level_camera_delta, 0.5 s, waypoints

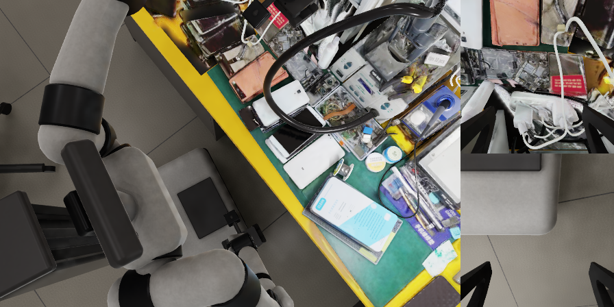R 45 1339 -54, -1 100 1, 89 0 46, 90. L 119 767 469, 1 100 2, -65 -1 76, 79. Base. Camera 958, 0 98 19, 100 0 0

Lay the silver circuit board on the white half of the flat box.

R500500500500500500499 L538535504501464499499
